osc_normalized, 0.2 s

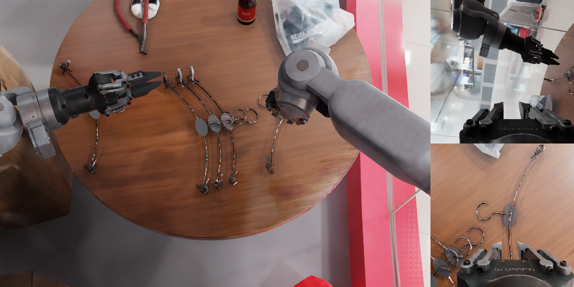R 589 -86 86, 24 2 -97, -30 -95 -10, 24. L 547 167 252, 49 -87 -8, -17 0 -99, 24. Camera 100 -13 1036, 39 6 -92, 15 -99 0

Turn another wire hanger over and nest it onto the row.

[0.017, -0.001, -0.055, 0.000, 0.000, 0.000, 0.52, 0.000, 0.000, 0.000, 0.000, 0.000, 0.000, 0.51]
